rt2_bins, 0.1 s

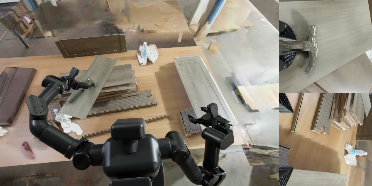R 267 -437 334, 73 32 -60, 41 -91 0, 105. L 610 356 281, 46 -39 -80, -64 -77 0, 23. Camera -175 -42 1289, 55 -3 -83, -8 -100 -2

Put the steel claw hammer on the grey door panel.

0 128 128 128 128 128 128 0 128 128 128 128 127 128 148
